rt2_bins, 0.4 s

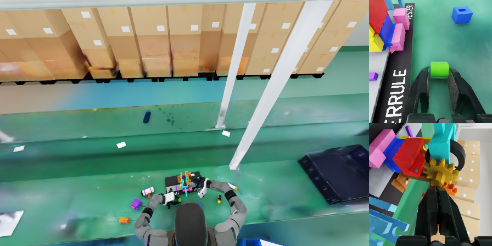R 332 -45 114, 41 85 -34, 13 31 94, 0. L 241 53 13, 4 -87 -49, -100 -4 -1, 20. Camera -47 25 1129, 66 -4 -75, -7 -100 -1

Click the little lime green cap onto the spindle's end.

0 128 128 128 128 128 128 255 127 131 150 128 129 137 255
